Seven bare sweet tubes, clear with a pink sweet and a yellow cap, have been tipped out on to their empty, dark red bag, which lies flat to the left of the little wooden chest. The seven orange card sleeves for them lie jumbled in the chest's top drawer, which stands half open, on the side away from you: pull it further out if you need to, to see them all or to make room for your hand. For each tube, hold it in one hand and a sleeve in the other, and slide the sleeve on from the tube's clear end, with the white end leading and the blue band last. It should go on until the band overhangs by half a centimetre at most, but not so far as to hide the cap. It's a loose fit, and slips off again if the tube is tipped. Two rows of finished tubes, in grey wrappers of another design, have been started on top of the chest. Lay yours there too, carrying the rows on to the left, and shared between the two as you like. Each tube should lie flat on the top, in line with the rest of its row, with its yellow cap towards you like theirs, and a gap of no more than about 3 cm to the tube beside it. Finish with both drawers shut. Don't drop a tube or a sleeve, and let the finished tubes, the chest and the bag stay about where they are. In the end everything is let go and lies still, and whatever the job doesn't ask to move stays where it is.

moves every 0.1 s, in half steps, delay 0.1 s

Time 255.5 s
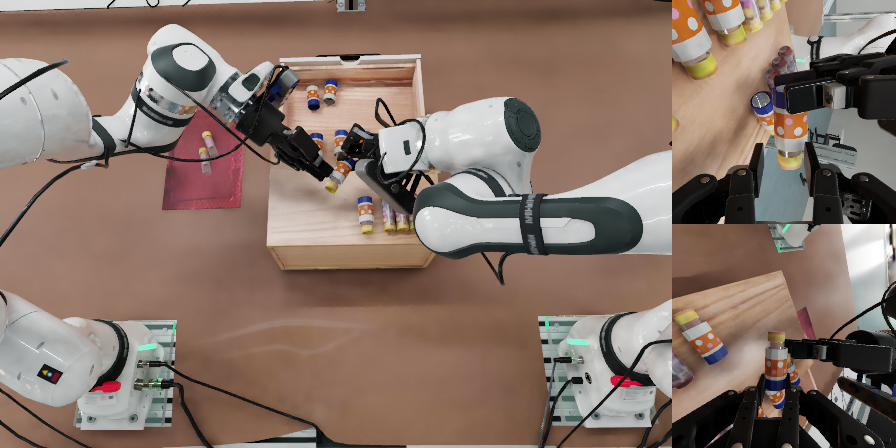C571 R500693344442579521429439535028e623592272 L488689340575543450534410474036e388596285

R497506473494464436490 L358502588582546499500
R485498473490460433490 L357510592590556498500
R470498474486454434490 L359518594593566501506
R454510473479450437490 L360524600593572505506
R442532475470450442490 L363536603590578508506
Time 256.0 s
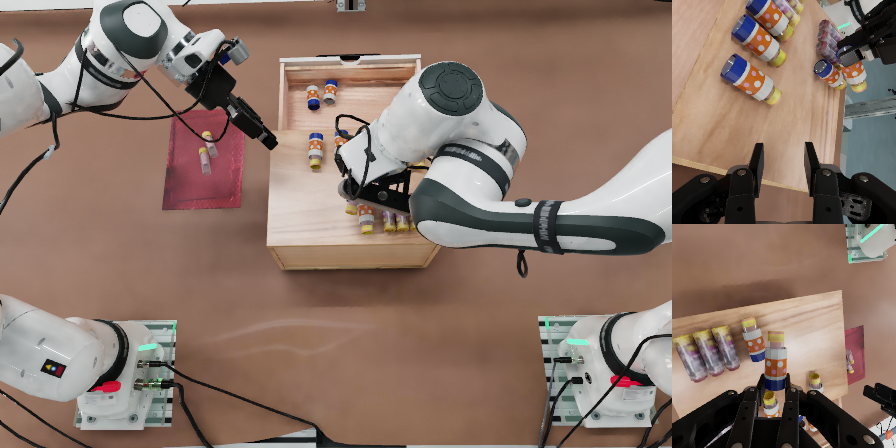C571 R506692335483598508403482514028e620594276 L460692359561568458513440421041e384595284

R433548476465448445490 L367542604587582512500
R432564485467456459490 L371558602581586515500
R434572492471466472490 L376572601576590518500
R442572497478478488490 L380590600569594521500
R453564500482484497490 L384604599563598524500
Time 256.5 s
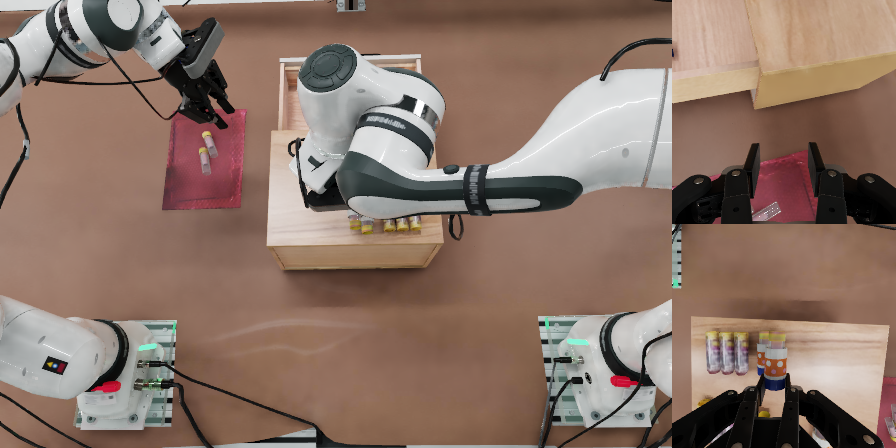C571 R503701331512599494401512493028e606602290 L435703378537590476466489407042e383596287

R461548501487488502490 L389612593556598529500
R467534500491490502490 L390618588549598531500
R474532497491492502490 L403618576541590532500
R474532497491492502490 L414616568533580530500
R474532497491492502490 L433612553524564527500
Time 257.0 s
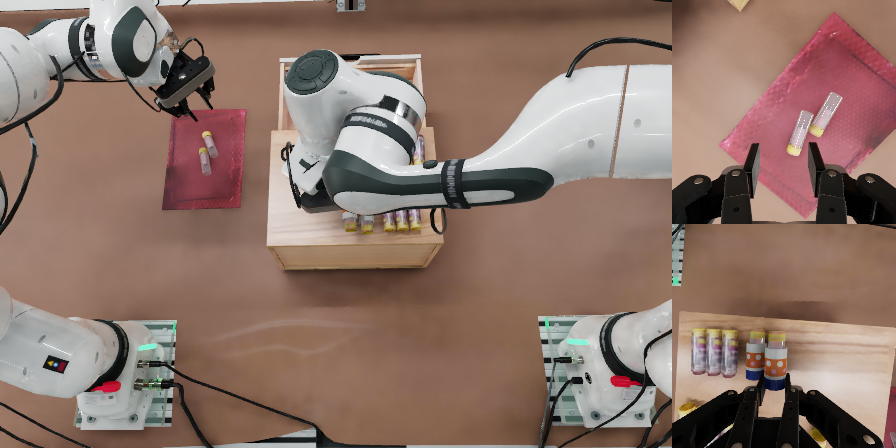C571 R501704331513599492401512491028e602606294 L415725394511599493419505441042e386600296

R474528497491492502490 L448608541516550521500
R472524497493494505490 L467594526512534514500
R472520497493494505490 L478582518506522511500
R472516499493494505490 L486560512505514507500
R474510499495496505490 L492542509503510505500
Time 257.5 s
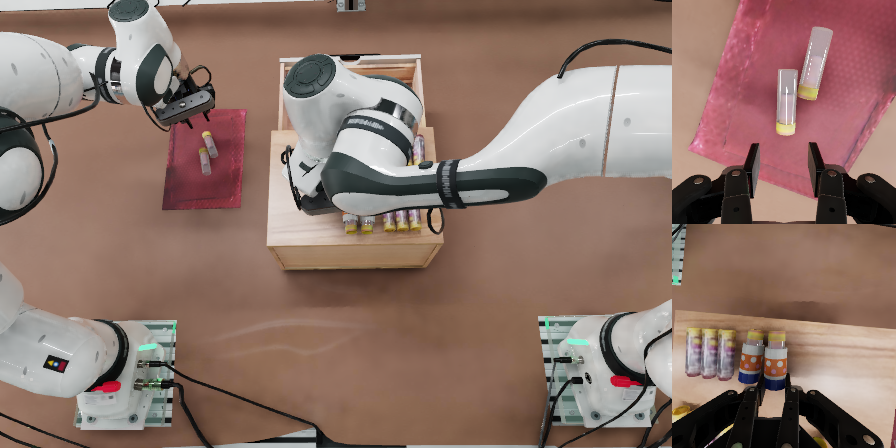C571 R500707331513599490401512489028e601607295 L409744399502600498409501459042e388606305

R480506500495498503514 L495522507503506505500
R488500500498500502510 L497510506503506505500
R496492499498500502510 L497502506503504505500e485502505
R502484498500500500506 L497500506504504503500e485500503
R506460501 L499498506
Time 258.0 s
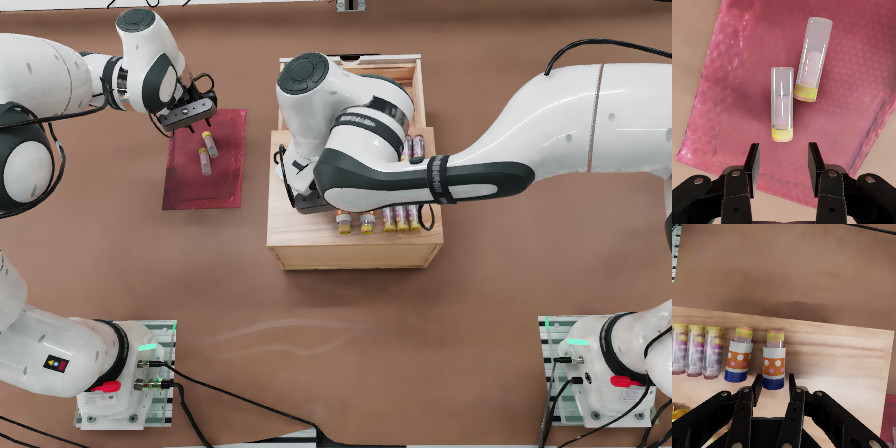C571 R497707331511599489401510487038e599609297 L408747399501600499408500462042e389607308

R508438501502502500500 L501498504
R513426527504506503500 L504498503
R517418552507508505500 L506498503
R523432598510512510500 L504500501
R526450635514514513500
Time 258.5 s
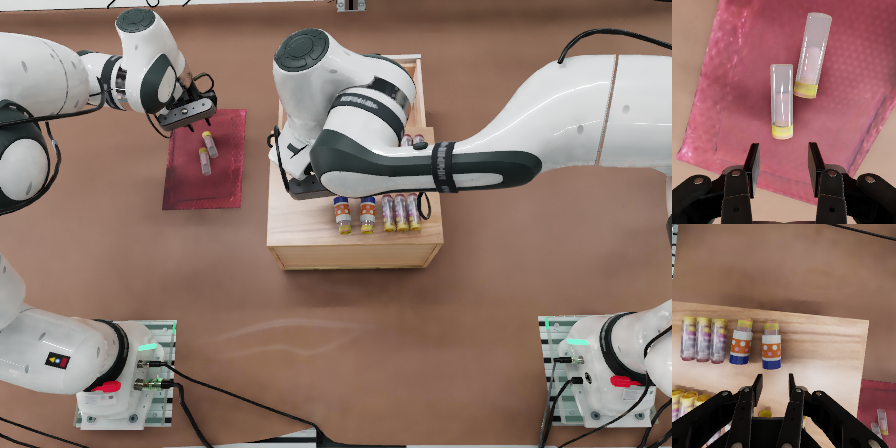C571 R494698338506599491401506490038e600609298 L408747400500600500407500462042e388607308

R525470663516516513500
R520484679519518516500
R512498679519518518500
R502510675519518520500
R498524675516516521500
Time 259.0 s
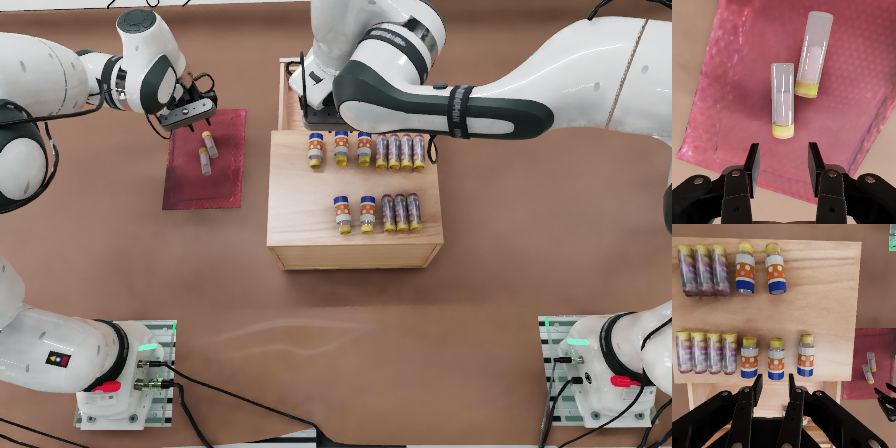C571 R498694371494600502400494502038e603611304 L408747400500600500408500462042e387607309

R494534674516518521500
R494546664516516521500
R492556653516516521500
R486568621513512517500
R483574592510510512500
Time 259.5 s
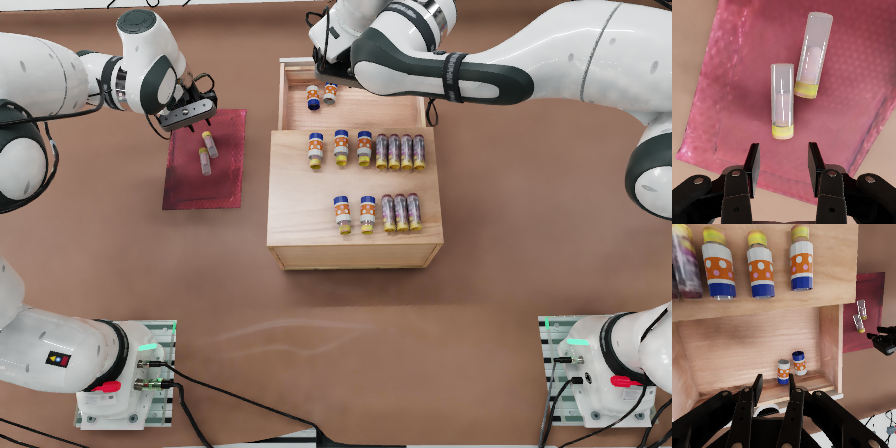C571 R497705402481597512403479512038e602620315 L408747400500600500408500462042e387607309

R479570559507506507500
R477562536504502503500
R480544521
R483528515
R486510512
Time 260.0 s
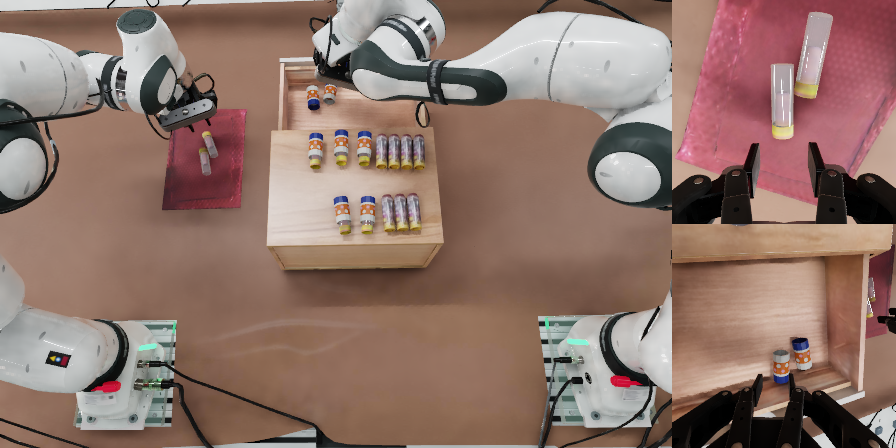C571 R494719409478597513404476513038e599629321 L408747400500600500408500462042e387607309

R490500508
R495492507506502499500
R497490506506502499500
R499490506506502499500
R499490504
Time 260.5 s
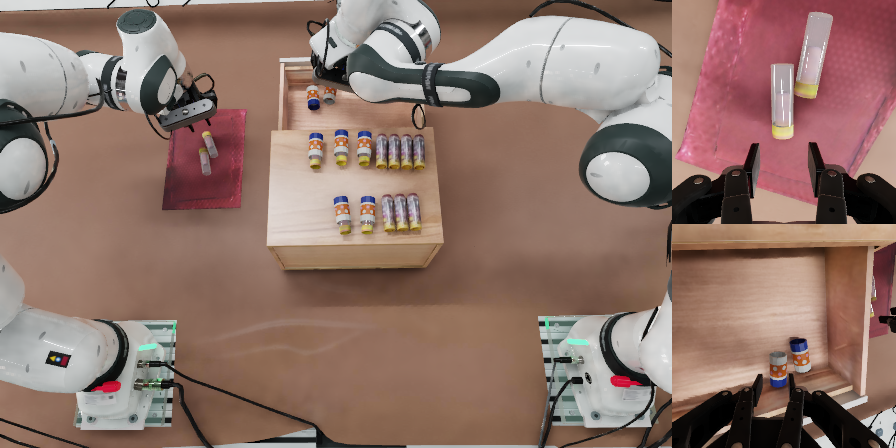C571 R493720409477597513404476513038e598631322 L408747400500600500408500462042e387607309

R501490504
R501492504
R502492502
R502492500
R504492499
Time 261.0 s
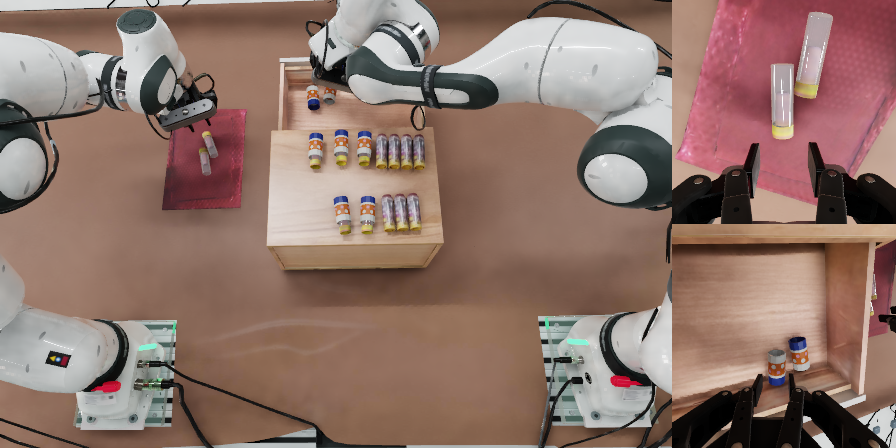C571 R493720410478596515404476512038e597631321 L408747400500600500408500462042e387607309

R506492499
R506492499
R507494497
R505496495
R505500495
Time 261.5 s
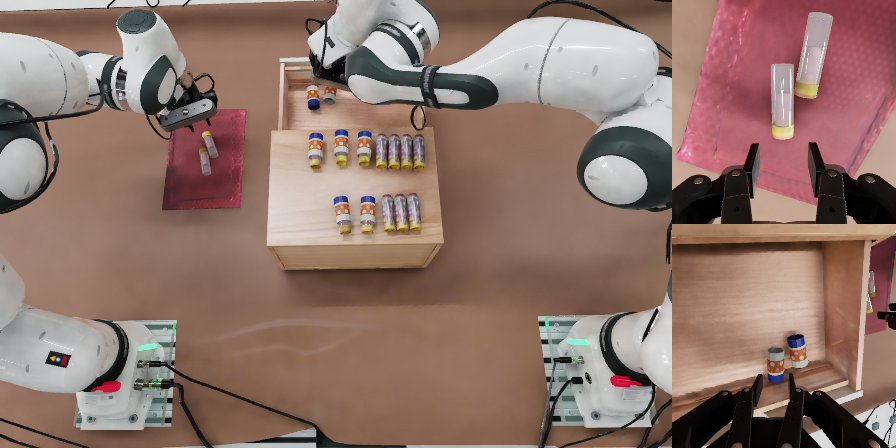C571 R493719411478596516404475513038e597631321 L408747400500600500408500462042e387607309

R505502493
R505504493
R505504493
R505504495
R505500495
R505500497
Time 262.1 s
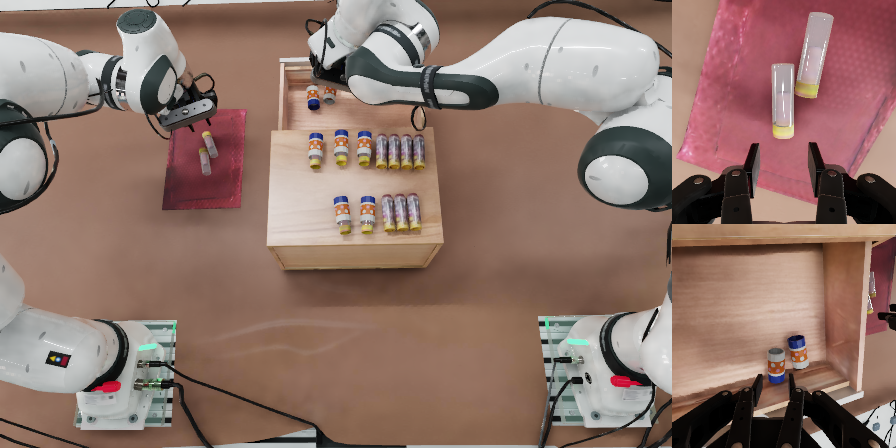C571 R493719410478596516404476513038e597630321 L408747400500600500408500462042e387607308

hold
hold
hold
hold
hold
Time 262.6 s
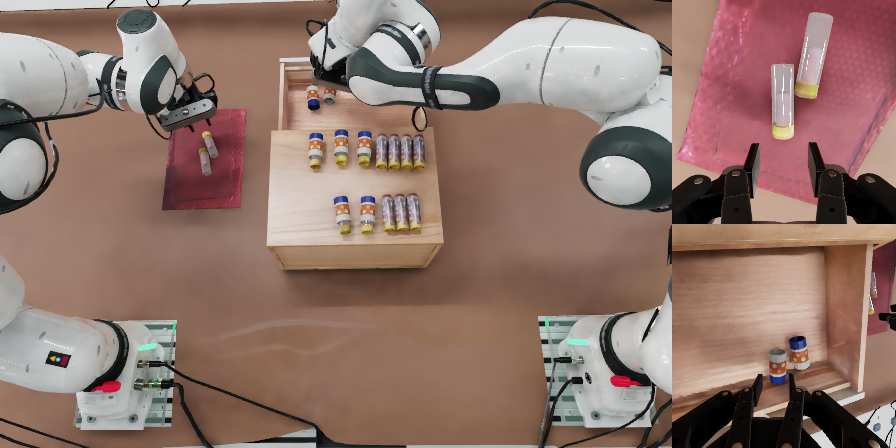C571 R493719410478596516404476513038e597630321 L408747400500600500408500462042e387607308

hold
R497510504500496500500 L500510500500500500494
R497520508500492500500 L500520500500500500494
R494530509500492500500 L500534502500500500494
R490540510500492502500 L499546504
R486544512500492502500 L501556506
R481544515500492502500 L502564509
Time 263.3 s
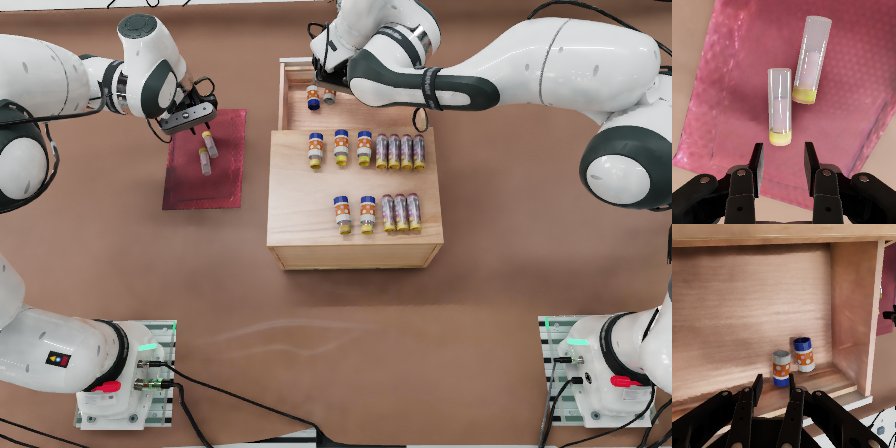C571 R495722409480597515403478513038e597630321 L408750398500600500408500462036e388608310

R477540516501492504500 L502562511
R474534520503494505500 L502558511
R474526522503494505500 L504546513
R474526522503494505500 L503536515
R474528522503494505500 L505528515
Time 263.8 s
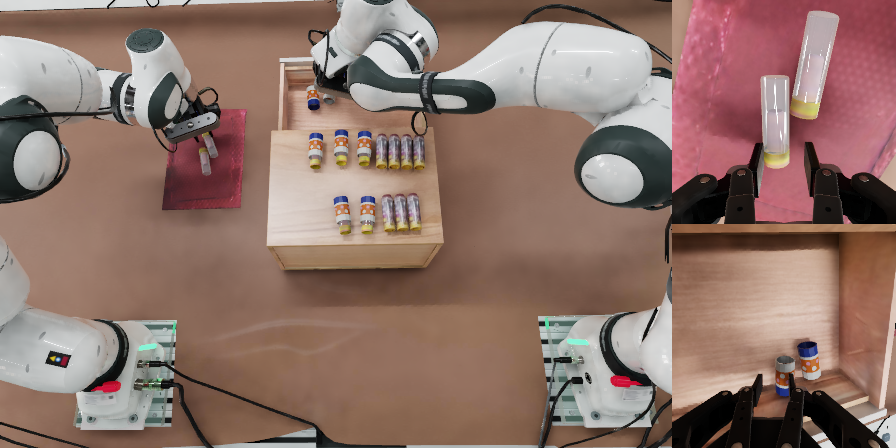C571 R494725409480597514403478513038e597632322 L407758398500600500408500462036e389611313

R474528522501494504500 L505522517
R476530520501494504500 L505518517
R476530520501494504500 L505516517
R476530520501494504500 L505516517
R476530520501494504500 L505516517
R476530520502494502500 L505516515
R480528519 L504514511
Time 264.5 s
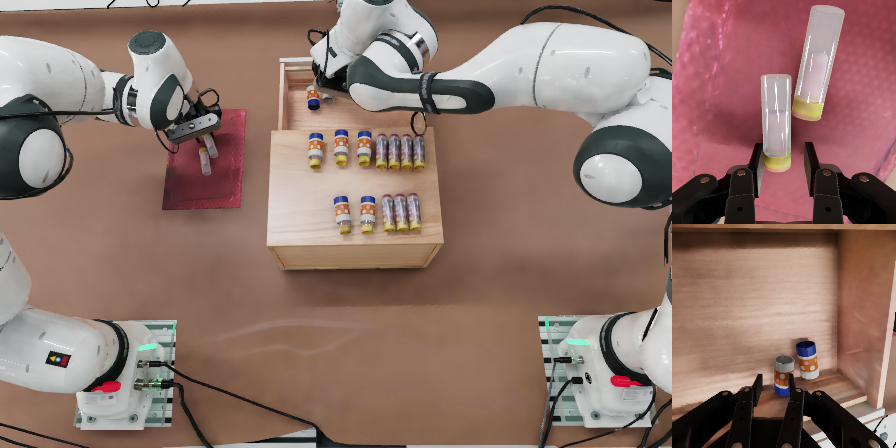C571 R493726410479597515403477511038e597633322 L408759399500600500408500462036e389613315

R483528515 L503508507
R487528516 L502502502
R489526514
R491526515 L500494498
R491526515 L501496496
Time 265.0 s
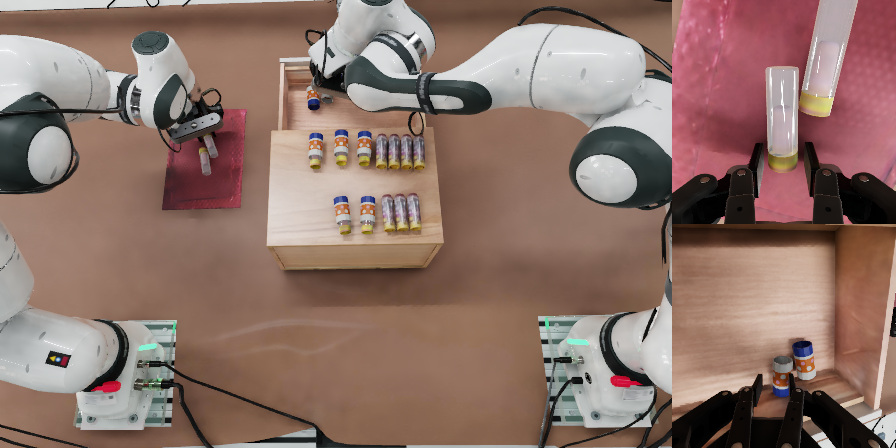C571 R492726410478596515403476511038e596634322 L408761400500600500408500462036e389614316

R491526515 L501496496
R491526515 L501496496
R491526515 L501496496
R492526513 L501496496
R492524513 L501496496
R492524513 L501496496
R492524513 L501496496
R494524513 L501496496
R494522511 L501496496
R498520510 L501496496
R501520508 L499498494
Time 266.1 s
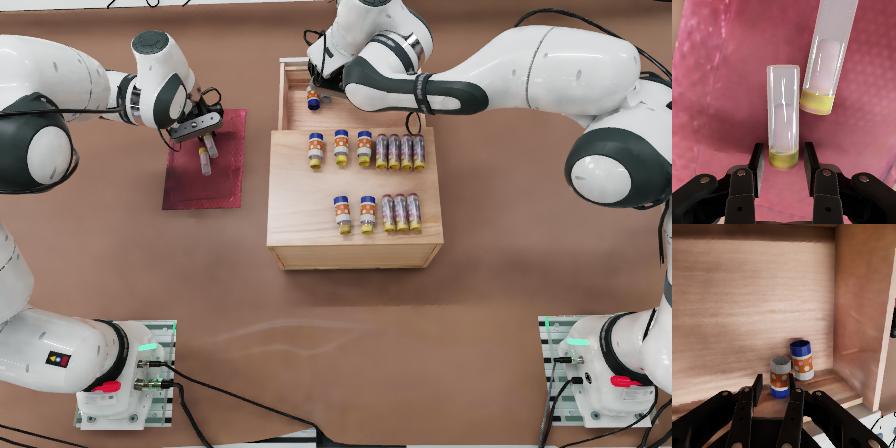C571 R491727411477596515403476510038e595636323 L408761401500600501408500462036e389614316

R503518507 L499500494
R499508506 L499500494
R500500500 L500500500
R500500500 L500500500
hold
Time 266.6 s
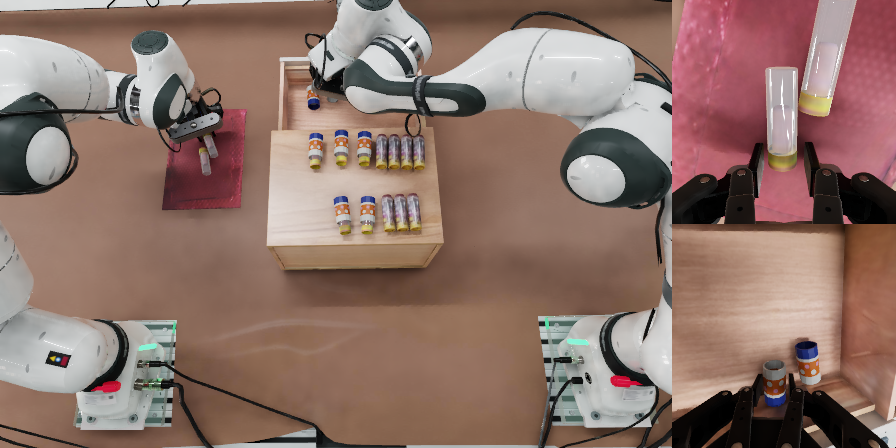C571 R492730411479597515403477510038e595637324 L408761400500600500408500462036e389614316

hold
hold
R500500500500500500461 L500500500500500500464
R500500500500500500461 L500500500500500500464
R500500500500500500462 L500500500500500500465
R498500498500500500471 L500500500500500500478
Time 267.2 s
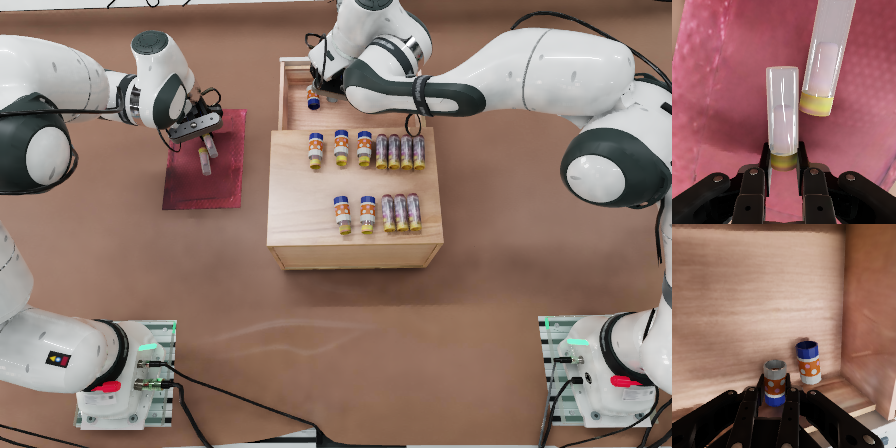C571 R492730412479597515403477510029e595637324 L408761400500600500408500462022e389613315

R500490498500500500471 L500492500500500500478
R503482496500500500471 L500482500500500500478
R510452492 L500454500
R517422487 L500430498
R525378474500502502490 L504394491498492498490
R532340459 L508370481497484493490
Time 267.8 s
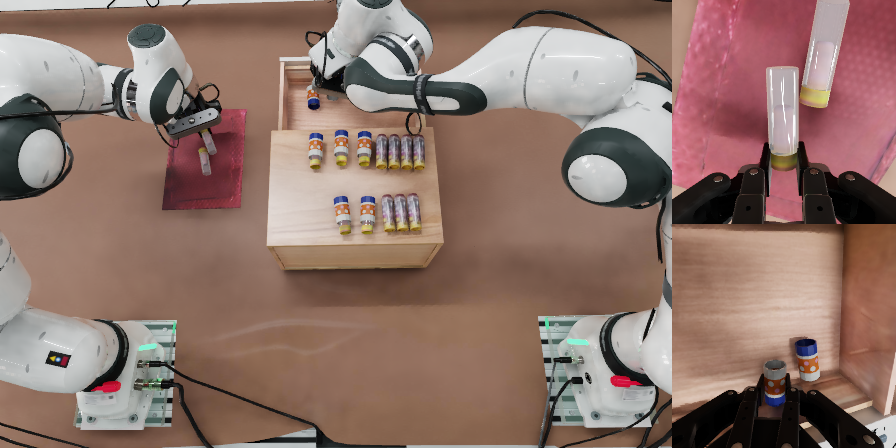C571 R492726412478596515403477510029e597633322 L408753401500600500408500462022e388610311

R532326425503510507490 L529362442491452484490
R528328391504516513490 L548364407482422474490
R520352349504526521490 L564374375473396469490
R515376322505534527490 L570380360465384467490
R519408310505536529490 L571384357455378469490
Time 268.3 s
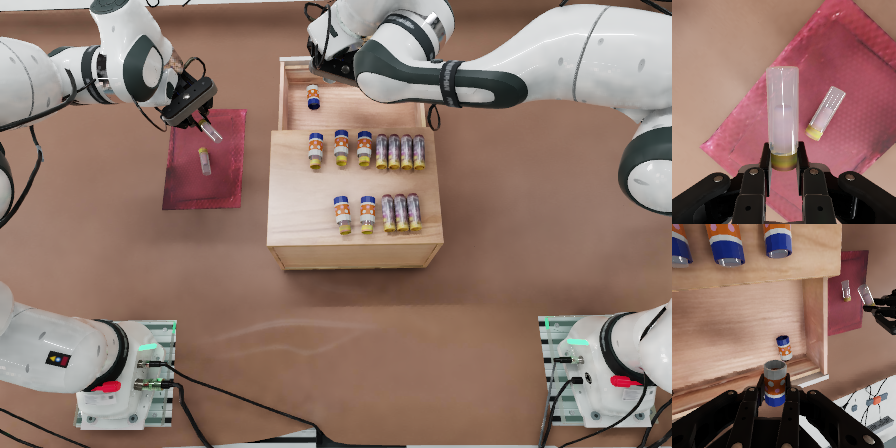C571 R490698400470593523407466515029e604616311 L419728386520598491438506422022e384599293

R525430311504536531490 L571386358449378470490
R529456320504536531490 L570388360440380475490
R530474329506536532490 L572390365433384477490
R529486341506534532490 L578396366424388482490
R528490351508532532490 L581402369420392483490
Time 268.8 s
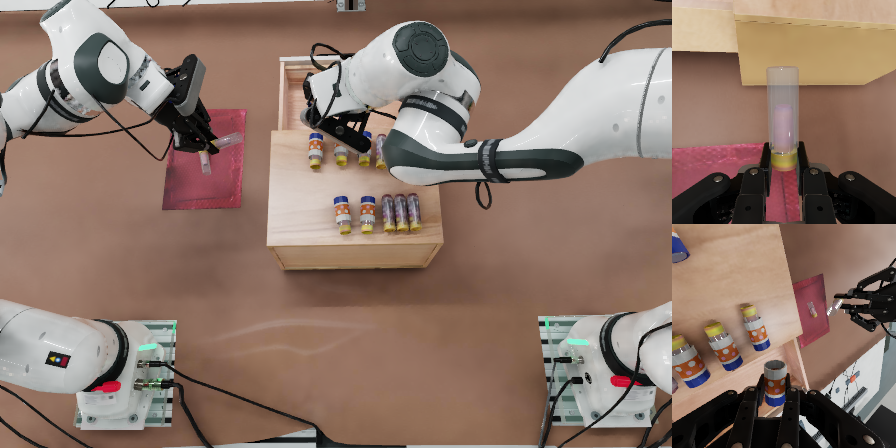C571 R487692368458584533420448529029e612601292 L435706358549584479508471405022e379592270

R527490373507528530490 L589414372413398488490
R528484393505524527490 L592422375408404489490e488502398
R526478423502520523490 L598434376401412494490e494506411
R524472445503518519490 L602442378399418496490
R522470467502514513490 L598452388401428498490
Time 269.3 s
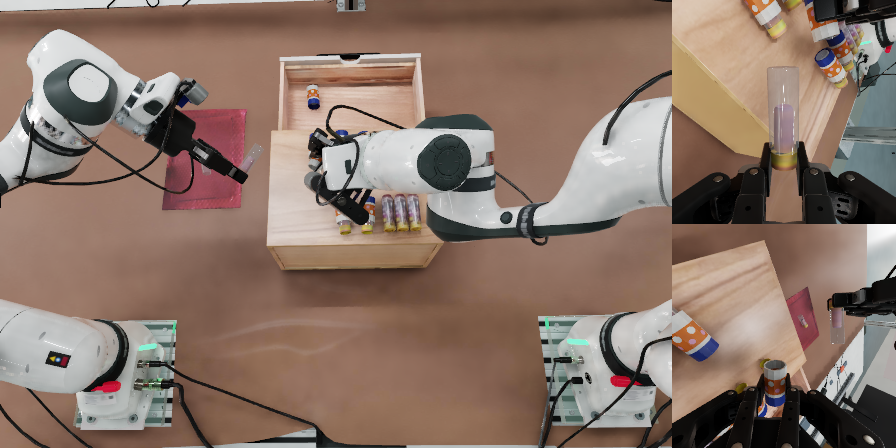C571 R487695348450577541431437535029e615596283 L456690333573561469548423459022e376592253

R520468481502512511490 L596458398402436500490
R520468489501510508490 L586472420420450502490
R521468496501508508490 L580484443436464503490
R521468496501508506490 L566498473461478503490
R521470496501508506490 L559508499477486504490
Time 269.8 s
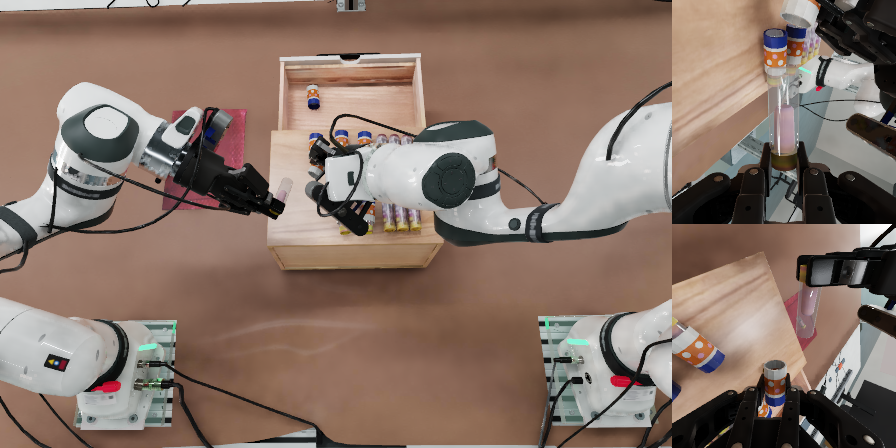C571 R487695346450576542433435537029e616596281 L474684315584542465550415517022e375592246

R521470494501508506490 L546514517489490506490
R520470493501506504490 L540520524493492507490
R515476495 L531518528495494505490
R509484498 L527514527497496506490
R502494498 L522510526497496504490
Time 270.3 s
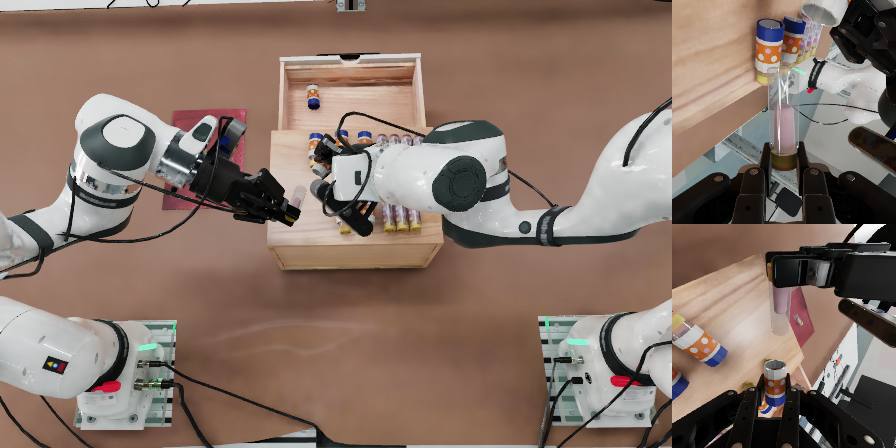C571 R490690345449574544436433538029e618594279 L478685315584542466550416520022e376592247

R498504502 L520508526
R495508503 L516508523
R493508503 L516508523
R493506503 L515506519
R492506501 L510504514
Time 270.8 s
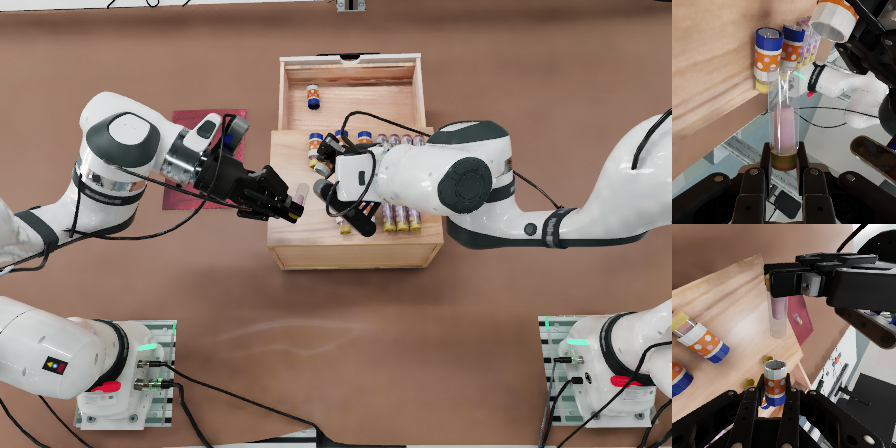C571 R490690345449574544436433538029e619594278 L480686317584543467551416521022e377592250

R492506501 L505504507
R492506501
R492506501
R492504501 L496498497
R491502502 L496496497
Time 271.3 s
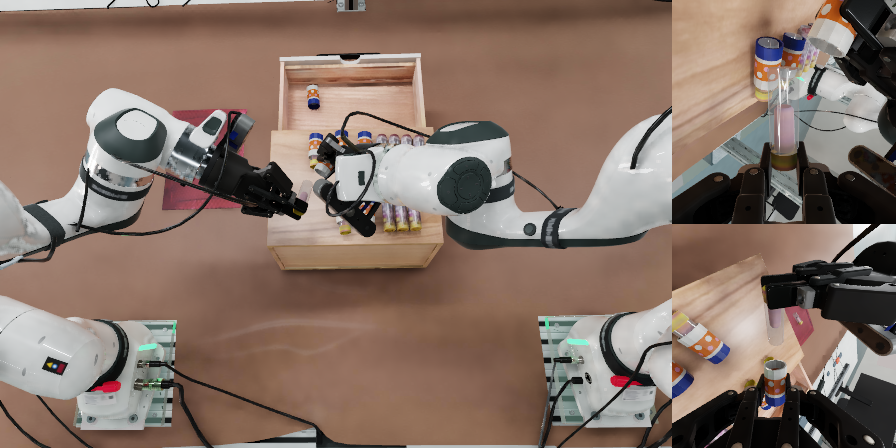C571 R490691345449574544436434539029e619594278 L481687318584543467551417522022e378592252

R493500503 L496496497
R493498503 L496496497
R493496503 L496498497
R495496503 L496498497
L496498497
